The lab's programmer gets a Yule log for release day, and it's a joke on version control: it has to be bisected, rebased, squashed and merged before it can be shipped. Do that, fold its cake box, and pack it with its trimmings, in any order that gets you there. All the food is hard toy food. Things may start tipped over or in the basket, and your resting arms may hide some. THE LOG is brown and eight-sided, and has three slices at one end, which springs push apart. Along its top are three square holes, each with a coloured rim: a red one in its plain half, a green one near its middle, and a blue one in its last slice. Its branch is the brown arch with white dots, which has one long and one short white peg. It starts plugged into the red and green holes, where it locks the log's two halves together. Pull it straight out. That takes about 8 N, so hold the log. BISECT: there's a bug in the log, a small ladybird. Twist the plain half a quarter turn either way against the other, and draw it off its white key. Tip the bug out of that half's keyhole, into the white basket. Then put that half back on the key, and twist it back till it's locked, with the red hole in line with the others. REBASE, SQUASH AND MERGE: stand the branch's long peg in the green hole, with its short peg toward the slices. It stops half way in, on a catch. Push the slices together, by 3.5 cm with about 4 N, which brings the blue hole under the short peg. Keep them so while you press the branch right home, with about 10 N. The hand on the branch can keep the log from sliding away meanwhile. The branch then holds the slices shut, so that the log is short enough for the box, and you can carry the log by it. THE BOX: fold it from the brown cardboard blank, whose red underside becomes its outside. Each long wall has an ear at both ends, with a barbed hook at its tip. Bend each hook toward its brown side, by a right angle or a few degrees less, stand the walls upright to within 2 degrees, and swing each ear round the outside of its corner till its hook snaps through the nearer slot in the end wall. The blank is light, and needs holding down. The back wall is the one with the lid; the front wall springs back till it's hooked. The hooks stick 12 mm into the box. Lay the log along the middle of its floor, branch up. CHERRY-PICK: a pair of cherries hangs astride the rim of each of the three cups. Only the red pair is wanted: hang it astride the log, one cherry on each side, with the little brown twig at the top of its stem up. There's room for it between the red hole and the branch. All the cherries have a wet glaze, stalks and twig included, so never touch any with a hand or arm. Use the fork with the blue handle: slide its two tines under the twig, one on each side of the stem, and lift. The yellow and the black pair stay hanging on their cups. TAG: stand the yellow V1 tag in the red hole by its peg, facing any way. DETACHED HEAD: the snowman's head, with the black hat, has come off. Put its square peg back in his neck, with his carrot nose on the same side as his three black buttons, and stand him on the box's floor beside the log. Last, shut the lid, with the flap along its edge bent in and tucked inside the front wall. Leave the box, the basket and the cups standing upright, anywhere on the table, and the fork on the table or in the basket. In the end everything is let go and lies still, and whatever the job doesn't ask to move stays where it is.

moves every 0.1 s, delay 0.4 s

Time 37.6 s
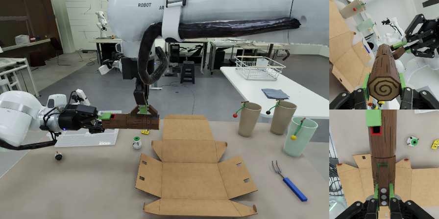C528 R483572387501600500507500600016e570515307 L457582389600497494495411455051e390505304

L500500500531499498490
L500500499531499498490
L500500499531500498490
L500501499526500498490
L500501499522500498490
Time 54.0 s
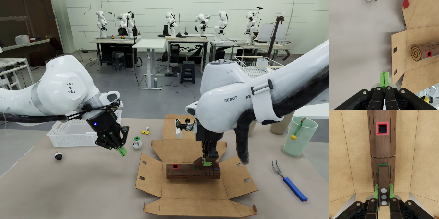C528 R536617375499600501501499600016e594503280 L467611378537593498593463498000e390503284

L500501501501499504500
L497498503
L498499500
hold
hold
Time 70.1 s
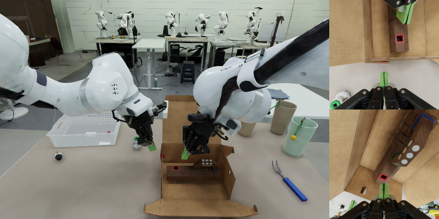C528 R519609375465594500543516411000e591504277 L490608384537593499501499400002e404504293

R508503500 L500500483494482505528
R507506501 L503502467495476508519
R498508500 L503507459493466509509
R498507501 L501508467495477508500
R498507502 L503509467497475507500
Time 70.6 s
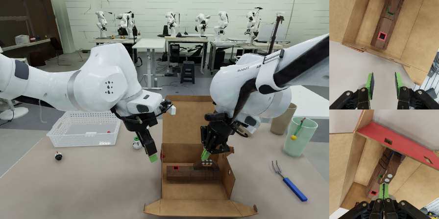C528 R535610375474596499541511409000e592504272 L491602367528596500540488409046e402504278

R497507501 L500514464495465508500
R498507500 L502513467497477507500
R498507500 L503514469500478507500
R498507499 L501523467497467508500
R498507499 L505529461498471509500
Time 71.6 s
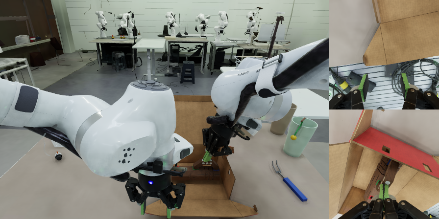C528 R536613376474597500541511409000e592504272 L496617329501600500599499488060e405507263

R498507499
R498507499
R498507499
R498507499
R498507499
R498507499
R498507499
R498507499
R498507499
R498507499 L501515500
R498507499 L501531501
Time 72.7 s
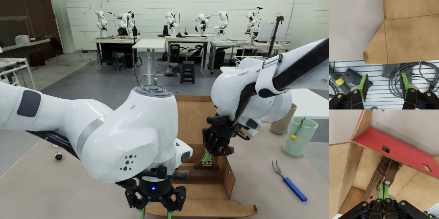C528 R536613376474597500541511409000e592504272 L495618329500600500600500494060e407507263

R498507499 L503539502
R498507499 L504535504
R498507499 L503509506
R498507499 L502490508
R498507499 L501477510
R498507499 L501479509
R498507499 L501484512
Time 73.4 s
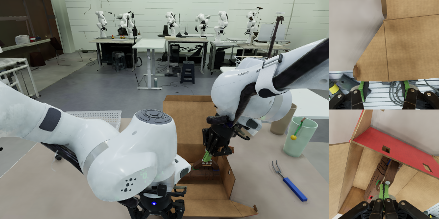C528 R536613376474597500541511409000e592504272 L496632329500600500600499494060e410506272

R498507499 L501484514
R498507499 L500483518
R498507499 L500484521
R498507499 L500487525
R498507499 L501491527
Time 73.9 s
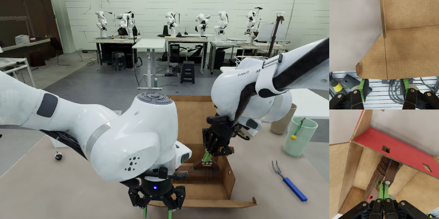C528 R536613376474597500541511409000e592504272 L496623334501600500600499494060e409506271

R498507499 L501496524
R498507499 L501498519
R498507499 L501500514
R498507499 L502500513
R498507499 L502501511500508501500
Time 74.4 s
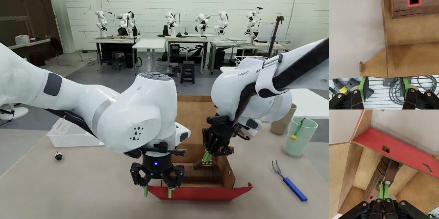C528 R536613376474597500541511409000e592504272 L496616345501600500600499494060e410505275

R498507499 L502501509501517501500
R498507499 L503500508500520500500
R498506499 L504499508500520499500
R498506499 L507500508500521500500
R498507499 L509500508500521500500
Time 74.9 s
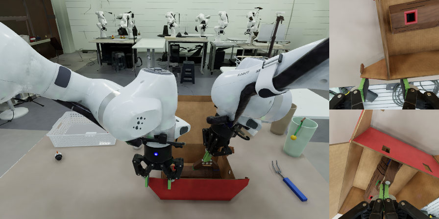C528 R536613376474597500541511409000e592504272 L496616352500600500599500485060e410505282

R498507499 L510500506500514500500
R498507499 L509500505500509499500
R498506499 L509500503501506500500
R498506499 L510500503500503500500
R498506499 L510500502500502500500
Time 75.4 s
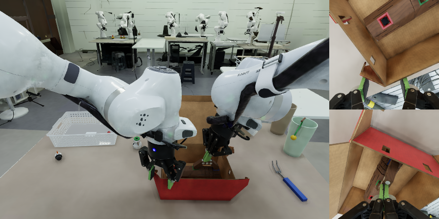C528 R536613376474597500541511409000e592504272 L498616355500600500587500450060e410505288

R498506499 L510500502500503499500
R498507499 L508500502
R498507499 L505500502
R498506499 L504500502
R498506499 L504500502
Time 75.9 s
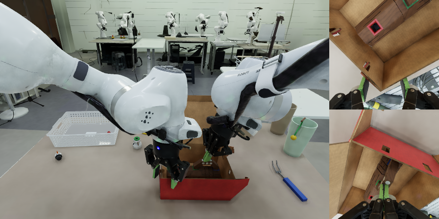C528 R536613376474597500541511409000e592504272 L501616356499600500582501443060e410505293

R498496499 L499495498500503499500
R498485499 L494490495500506499500
R500469501501496500500 L494477495500502499500
R503458503502492500500 L496469497500497500500
R510463507506477501500 L505476506499481498460
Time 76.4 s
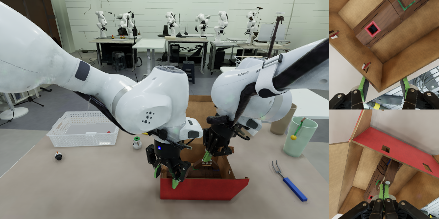C528 R536613376474597500541511409000e592504272 L502616356499600500581500441061e410505293

R515470511510463502500 L510487513498467496460
R518478513512457503500 L514499518498460495460
R516480513512455502500 L517500518498456495460
R515488513513456502500 L517500518497455495464
R516493514513456502500 L516501518496456495474
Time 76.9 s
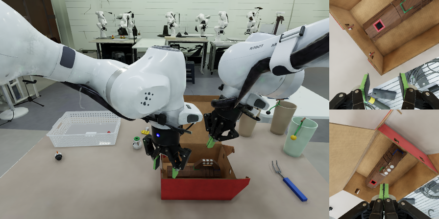C528 R539597377474596500562517424000e594504267 L502605356503600500589498455052e410504286

R518500514514456502500 L516501519495456494484
R517501514514456502500 L516501519494456495494
R516504514514456502500 L515500519493458495500
R516506515514456502500 L515500519493459495500
R516509515515456502500 L512501515495468496500
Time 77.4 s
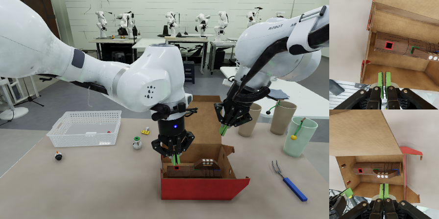C528 R548589384470595500595530500000e597503270 L510605366513599500593488535003e410505296

R516511514516456502500 L510501509496477497500
R517517514516457502500 L505500504498488499500
R517523514516457502500 L501500502500497500500
R516530515516458503500
R513531514515460503500
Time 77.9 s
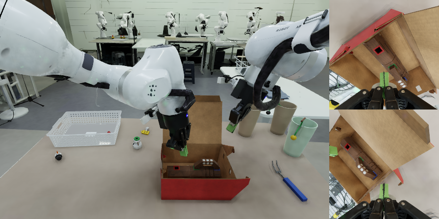C528 R557592390467594500560521577000e599503276 L517605374522598501546489588000e410507306

R508520509510475502500
R505514507507484501500
R504511506508481501500
R504511504505488501500
R502506504501497501500
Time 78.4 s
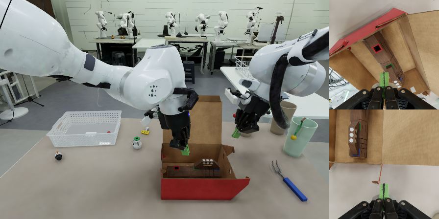C528 R566604396464593500491497600000e600503282 L518605375523597501541489591000e410507307

R497498502
R498498501
hold
hold
hold
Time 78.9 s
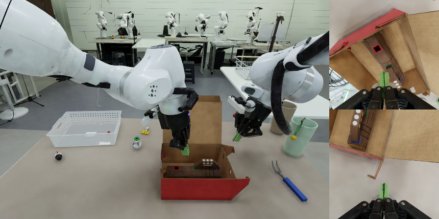C528 R568609398463593500472489595000e600504286 L518605375523597502540489591000e410507307

R496509500 L500514501
R492518500 L500528501499499500500
R489523501 L503537501
R489520502 L504534502498499499500
R494509501 L502521502
R499503500 L502512501
R500499500 L501508500
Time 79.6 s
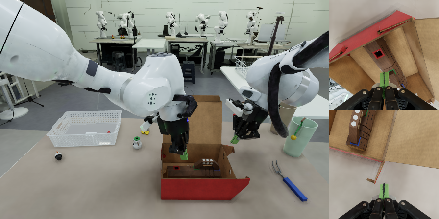C528 R566613398463593499472489595000e599504287 L517612375522598501540490591000e411508309

L502509499
R498499493499502501500 L502507501
R497500485498504501500 L501505500
R495499481496509500500 L501505500
R493499482495513499500 L501505500
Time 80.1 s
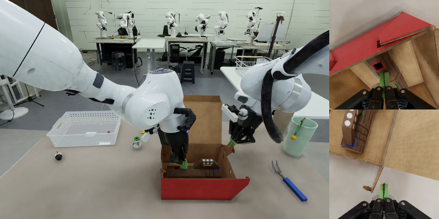C528 R564617398463593500472489595000e598504289 L518621375522597500539491592000e412511316

R492500486495514499500 L501505500
R491501488495513500500 L501505500
R492501492497508500500 L501505500
R492500496498504500500 L501505500
R493500498 L501505500
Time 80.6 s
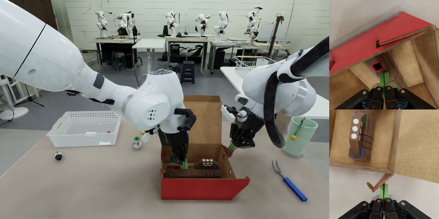C528 R562617391462593499487496599000e599504285 L518621375522597500539491592000e412511316

R492499498500502500500 L501505500
R491499497 L501505500
R491500497500501500500 L501505500
R492500497 L501505500
R494500498 L501505500
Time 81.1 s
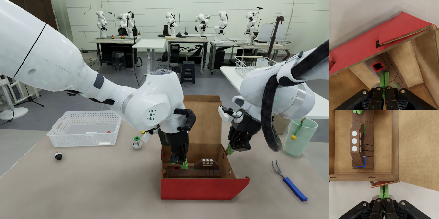C528 R559617388463593499498500600000e599503282 L518621375522597500539491592000e412511316

R497499499 L501505500
R497499499 L501505500
R505496499 L501505500
R513492499 L501505500
R517480494 L501505500
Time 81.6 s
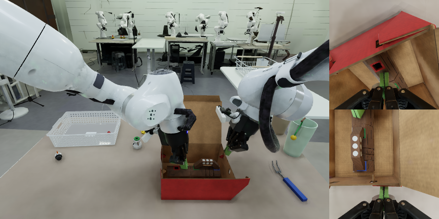C528 R557617387463593500500500600000e599503281 L518621376522597500539491592000e412511316

R515472489 L501505500
R506472479497509498540 L501505500
R504478473494518495540 L501505500
R499491468492529491540 L501505500
R496498467490537489540 L501505500
R494504466490539488538 L501505500
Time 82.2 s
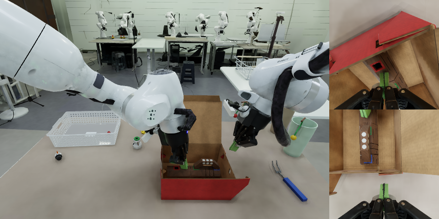C528 R562608384462593500502501600002e602503274 L518621376522597500539491592000e412511316

R495502466490540489529 L501505500
R495500467492541489519 L501505500
R495500466494540489510 L501505500
R495502468496538489500 L501505500
R495501469496537490500 L501505500
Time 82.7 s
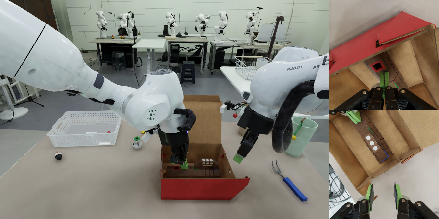C528 R559605368477597501560513579045e600506256 L518621376522597500539491592000e412511316

R496500477497530493500 L501505500
R497500483498521494500 L501505500
R500500493500511497500 L501505500
R501500498 L501505500
L501505500
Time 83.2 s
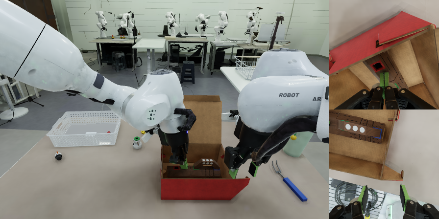C528 R556606351496600500598504519060e594512241 L518621376522597500539491592000e412511316

L501505500
L501505500
L501505500
L501505500
L501505500
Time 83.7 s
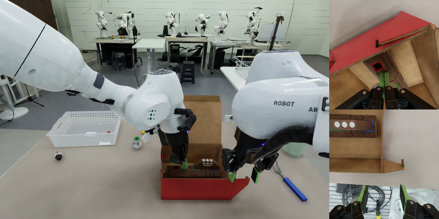C528 R556606348500600500600500505060e592513238 L518621376522597500539491592000e412511316

L501505500
L501505500
L501505500
L501505500
L501505500
R501514499 L501505500
R502529499499499500500 L501505500
R502532502 L501505500
R499522506 L501505500
R498507509500498500500 L501505500
R499503509500496500500 L501505500
R499500510500489500500 L501505500
R499500508500482500500 L501505500
R498500507500480500500 L501505500
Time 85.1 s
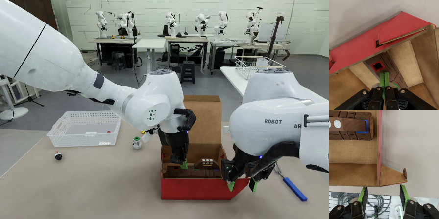C528 R557616349500600499600500506060e591511242 L518621376522597500539491592000e412511316

R496500506500480500500 L501505500
R493500507500480500500 L501505500
R491500507500480500500 L501505500
R491500505500486500500 L501505500
R492500503499492500500 L501505500
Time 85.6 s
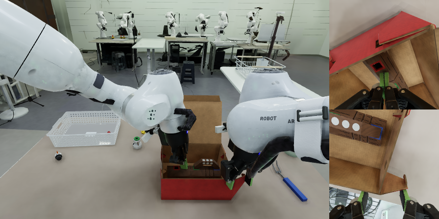C528 R556617353500600500594500533060e592509247 L518621376522597500539491592000e412511316

R492500502500495500500 L501505500
R491500502500496500500 L501505500
R491500501500497500500 L501505500
R491500501500497500500 L501505500
R493500501 L501505500
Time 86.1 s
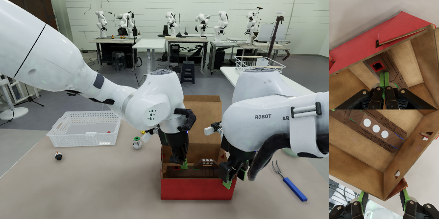C528 R553617355500600499583500556060e593507252 L518621376522597500539491592000e412511316

R494500501 L501505500
R497500501 L501505500
R497500501 L501505500
R502495497499497500500 L501494500
R508489494499494500500 L501484500
